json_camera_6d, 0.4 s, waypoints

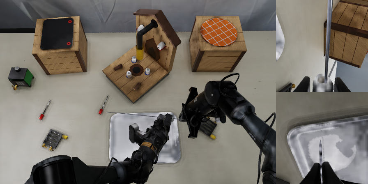R 152 89 771, -26 41 87, -12 88 -45, 2. L 100 96 782, 50 -56 66, 3 -75 -66, 21. Camera 852, -1 -45 -89
{"right": {"position": [0.152, 0.089, 0.771], "rotation": [0.959, 0.219, 0.182, -0.117, 0.885, -0.451], "gripper": 0.002}, "left": {"position": [0.100, 0.096, 0.782], "rotation": [-0.867, -0.346, 0.358, 0.029, -0.752, -0.659], "gripper": 0.021}}

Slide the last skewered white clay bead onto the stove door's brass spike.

{"right": {"position": [0.153, 0.089, 0.771], "rotation": [0.959, 0.219, 0.181, -0.117, 0.885, -0.451], "gripper": 0.000}, "left": {"position": [0.100, 0.096, 0.782], "rotation": [-0.867, -0.346, 0.358, 0.029, -0.752, -0.659], "gripper": 0.013}}
